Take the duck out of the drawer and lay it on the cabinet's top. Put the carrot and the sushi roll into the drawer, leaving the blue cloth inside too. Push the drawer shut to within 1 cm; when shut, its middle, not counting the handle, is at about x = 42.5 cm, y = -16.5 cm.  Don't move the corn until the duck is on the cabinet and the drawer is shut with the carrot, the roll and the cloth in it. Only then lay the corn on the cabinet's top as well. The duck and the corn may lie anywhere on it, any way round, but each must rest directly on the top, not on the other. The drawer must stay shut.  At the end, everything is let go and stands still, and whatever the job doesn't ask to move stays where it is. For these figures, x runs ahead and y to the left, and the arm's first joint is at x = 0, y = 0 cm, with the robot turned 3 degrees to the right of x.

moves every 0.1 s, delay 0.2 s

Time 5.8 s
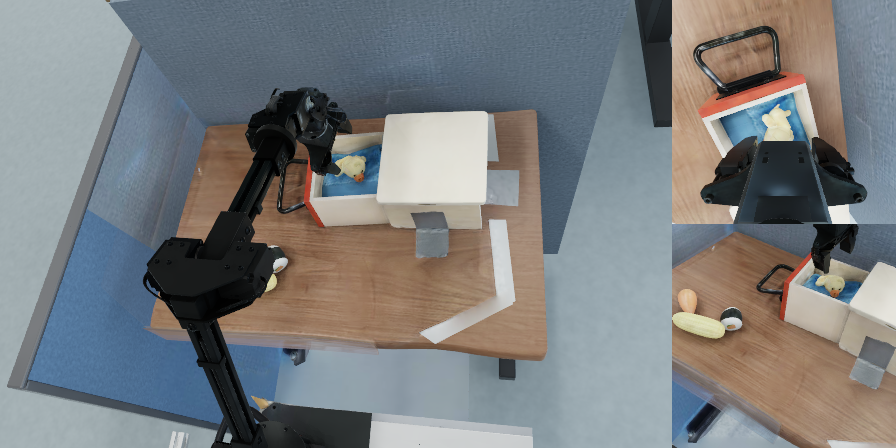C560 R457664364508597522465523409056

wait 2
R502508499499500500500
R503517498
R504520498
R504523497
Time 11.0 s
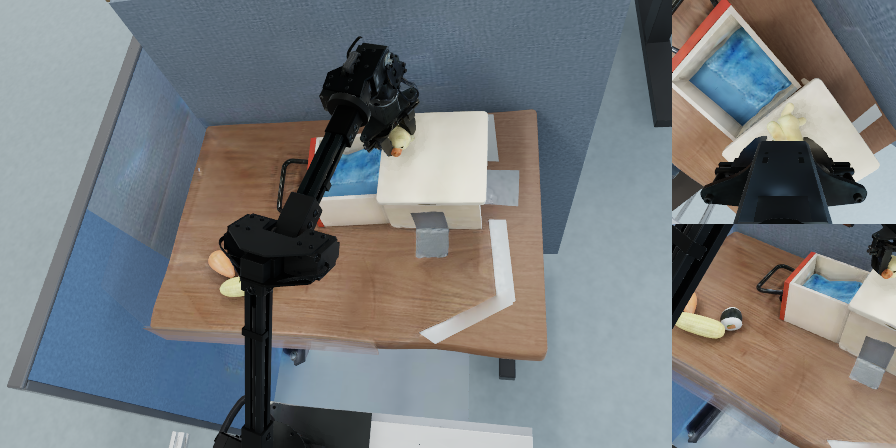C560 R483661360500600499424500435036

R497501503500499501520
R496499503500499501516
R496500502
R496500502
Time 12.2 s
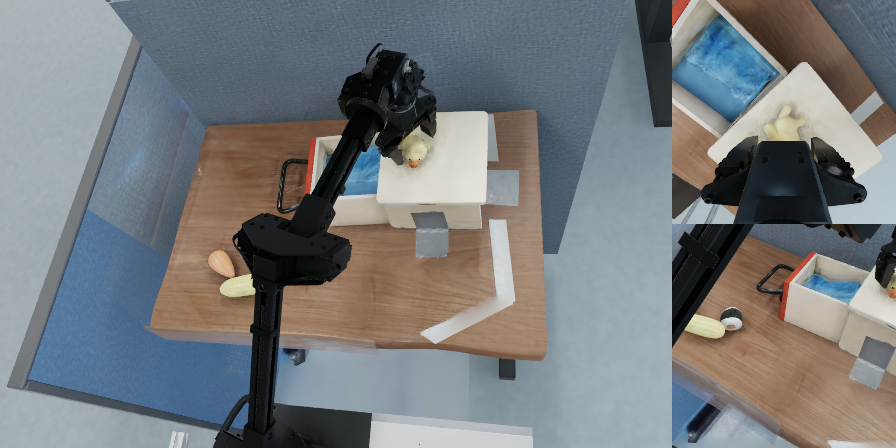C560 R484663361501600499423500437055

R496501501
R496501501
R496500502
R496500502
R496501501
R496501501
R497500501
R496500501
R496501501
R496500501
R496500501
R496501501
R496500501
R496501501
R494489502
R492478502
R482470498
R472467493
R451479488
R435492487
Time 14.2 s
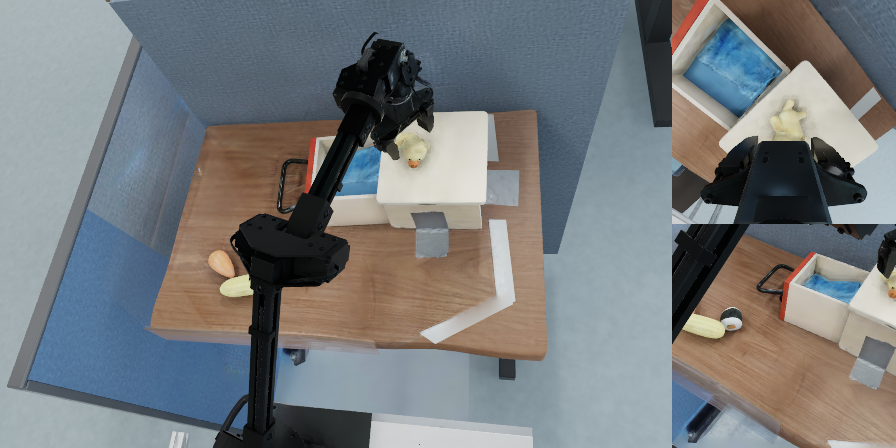C560 R482656358500600498421498438055

R426505484502497500500
R423511483502496499500
R423514481501495500500
R423515481501495500500
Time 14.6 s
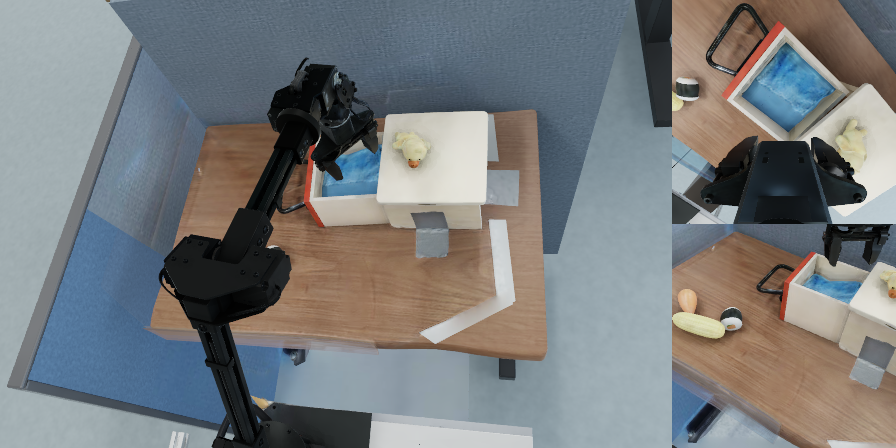C560 R458659351498600498420497440055

R424517480501495500500
R424518479501495500500
R425520478500495499500
R425523477498494499500
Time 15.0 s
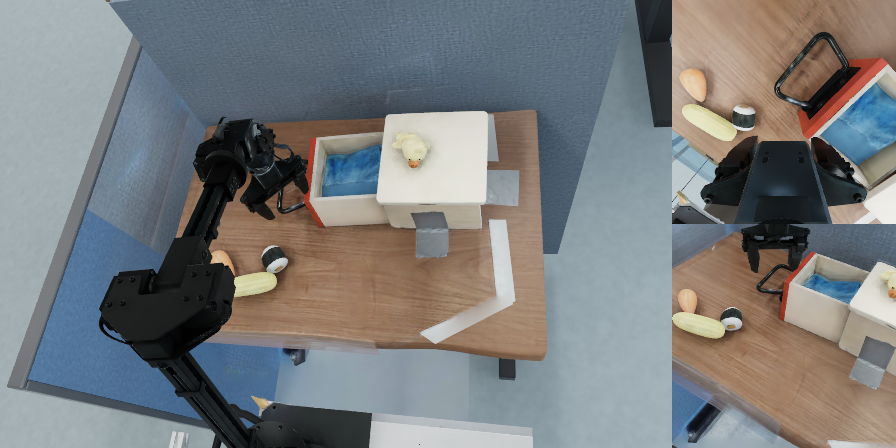C560 R431667343498600498419497441055

R435522479499493499500
R445521481499494499500
R464519486499495499500
R478517491499496499500
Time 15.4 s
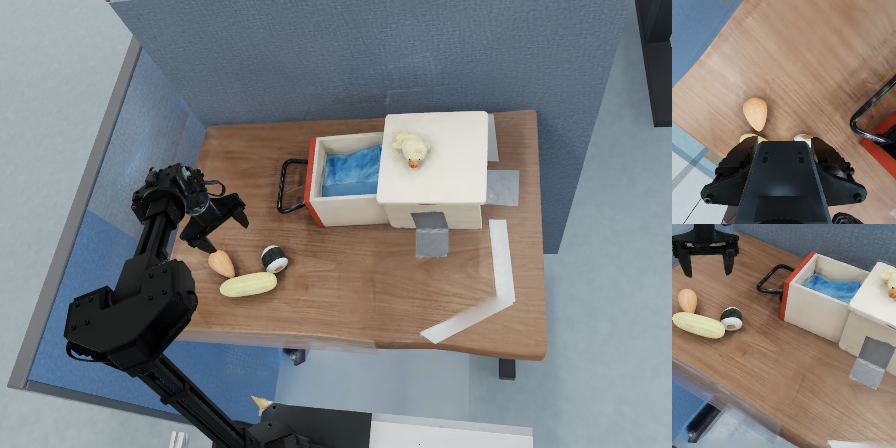C560 R408674337498600499420497440055

R490508496
R496501500500498499500
R498498500
R498499499
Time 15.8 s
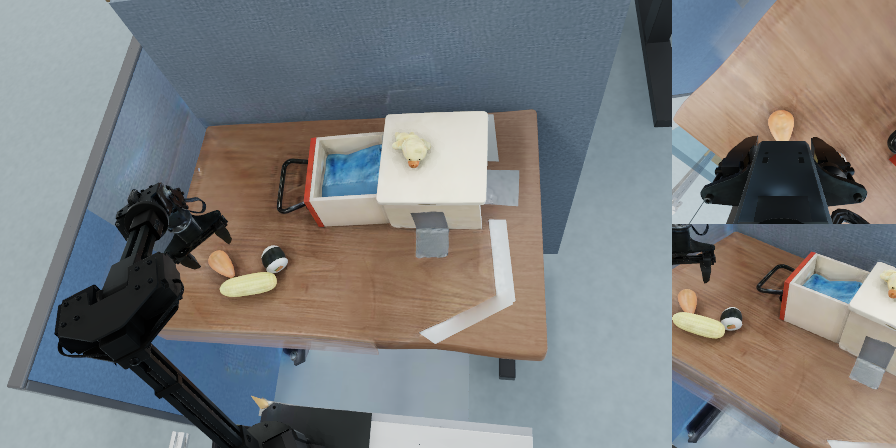C560 R403678335498600498421497438055

R498500499
R498500499
R498499499
R498499499
R498500499
R498500499
R498499499
R498499499
R498499499
R498499499
R498500499
R498500499
R498500499
R498499499
R498500499
R498499500
R498499499
R498499499
R498500499
R498500499
R498500499
R498499499
R498499500
R496509498
R495519496
R495527495
R496529495498498498500
R497525495498498498500
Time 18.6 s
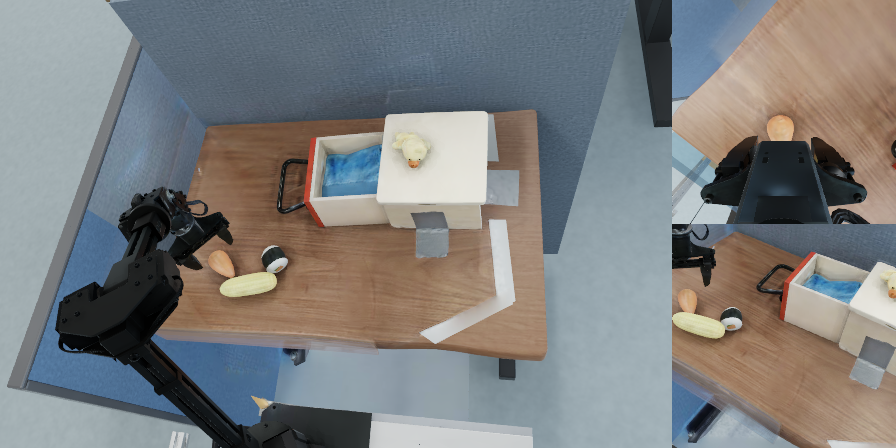C560 R402683335497600500421498438055

R498520495
R499510498499499499460
R500502501499499500460
R500499502500499500460
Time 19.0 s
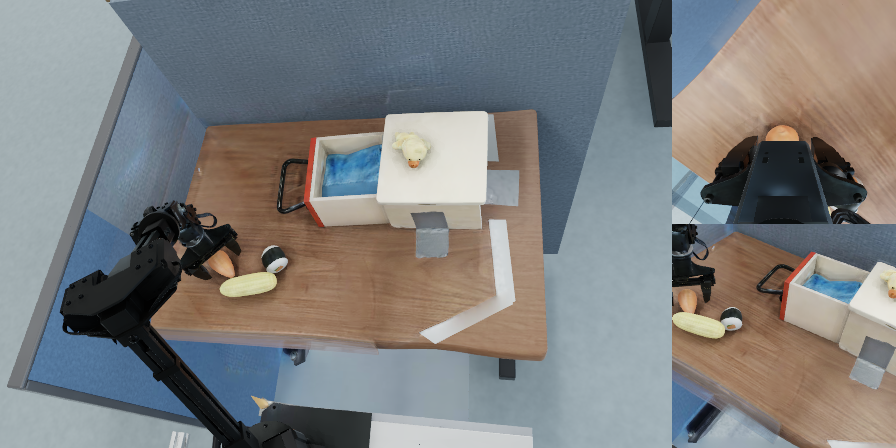C560 R402690335498600498422498438042

R500500500500500500470
R498500499500499499471
R498500499500499499471
hold
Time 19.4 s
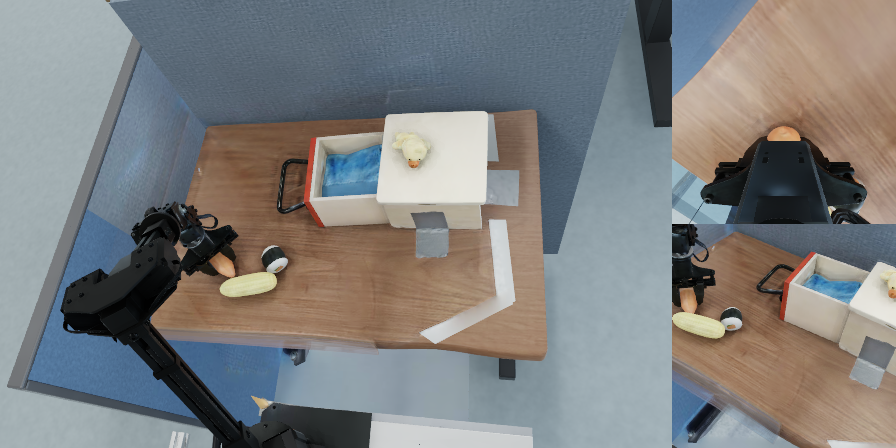C560 R402690335498600498422498438030

R501490501
R504479503500497500490
R519465512501491500490
R535453521502486500490
R551451528502485501490
R559453530502484500490
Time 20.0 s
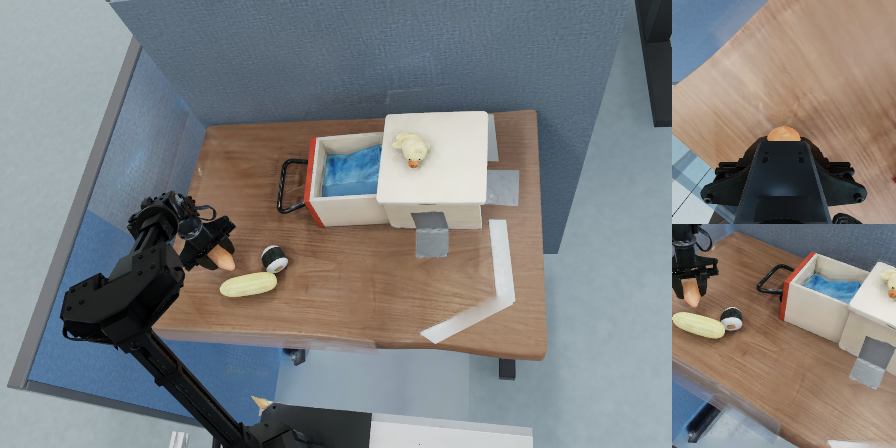C560 R407680337499600497432497426030

R564464531501484500490
R568474531500482500490
R569487530500483500490
R569497528499484500490
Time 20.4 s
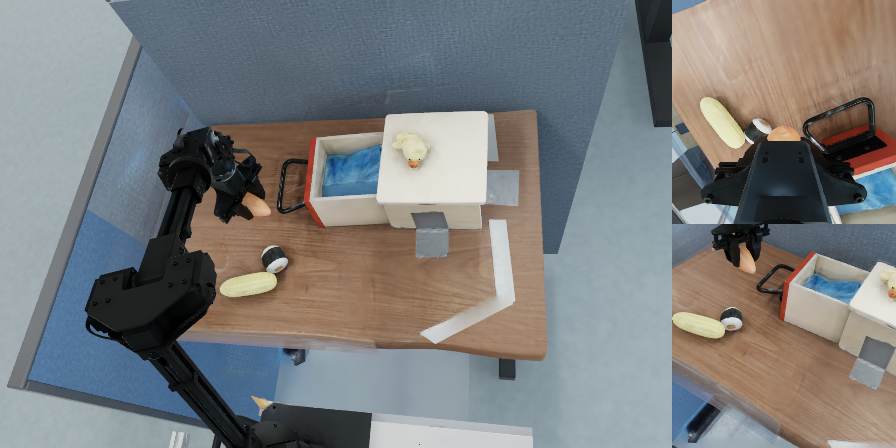C560 R429664350500600500460500408030

R555515521499488500490
R540528516500493500490
R519535506498497501490
R506535500
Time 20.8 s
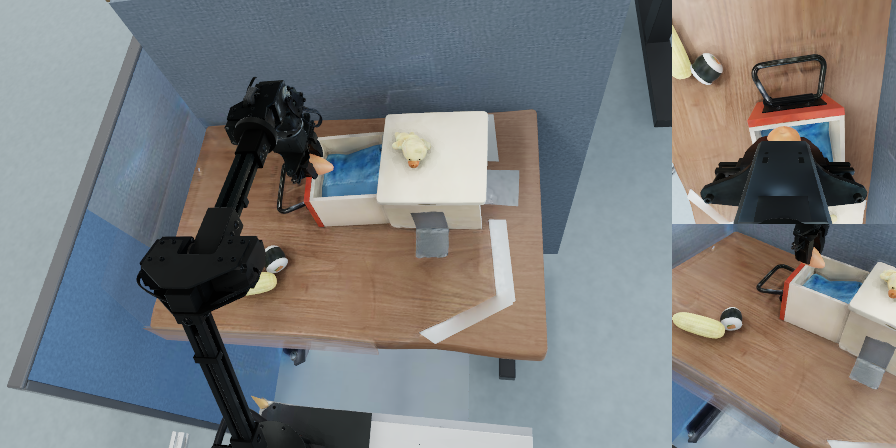C560 R449667359501600500481500402030

R500527498
R498521497
R498509500499500501514
R498501501499500501511
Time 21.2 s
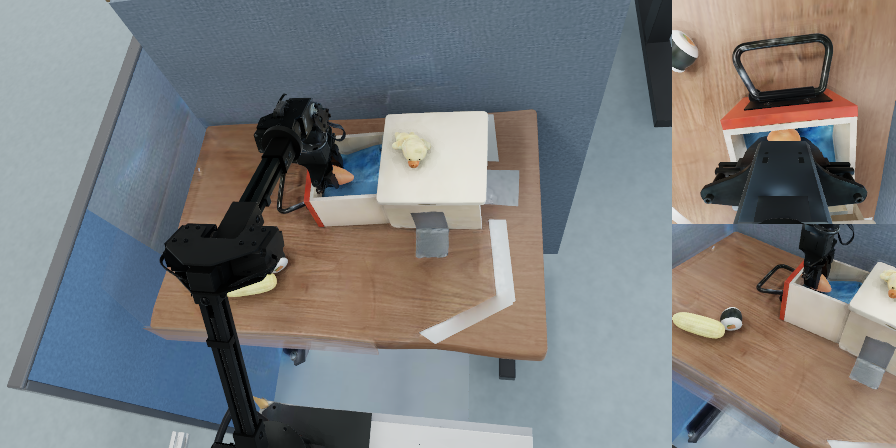C560 R451677359501600500481500402030

R498500501499500500509
R498501501
hold
hold
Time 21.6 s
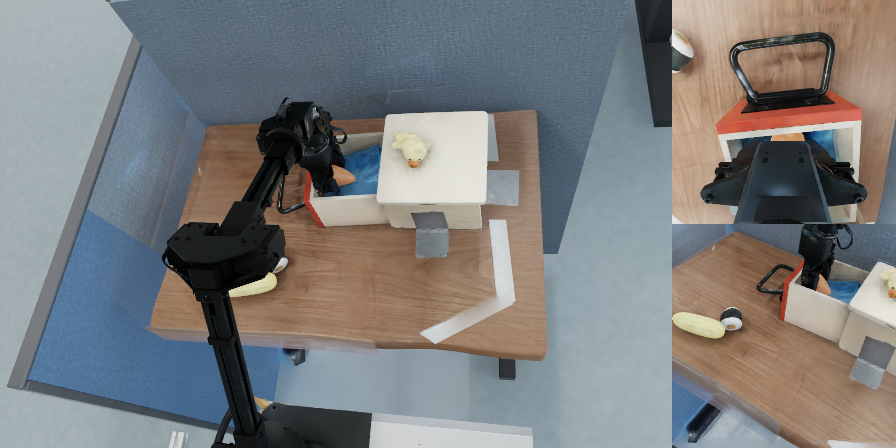C560 R451677360501600500481500402040

hold
hold
hold
hold
hold
